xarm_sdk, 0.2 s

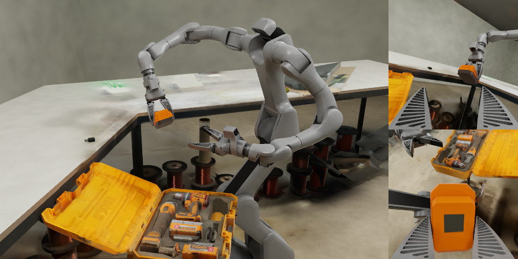R 449 -196 1097, -13 50 -85, 98 -7 -20, 97. L 363 82 1095, 61 -79 3, -77 -58 27, 119. Camera 962 1690 1760, -32 -88 -34, -94 34 0
right.set_servo_cartesian([448.9, -195.8, 1097.4, -167.0, -28.8, 79.4])
right.set_gripper_position(688)
left.set_servo_cartesian([362.9, 81.8, 1095.4, 84.4, -74.2, 42.8])
left.set_gripper_position(842)

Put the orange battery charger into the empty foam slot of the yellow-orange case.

right.set_servo_cartesian([430.6, -134.5, 1088.7, -167.5, -34.8, 89.6])
right.set_gripper_position(570)
left.set_servo_cartesian([370.2, 59.8, 1093.7, 68.9, -76.6, 50.2])
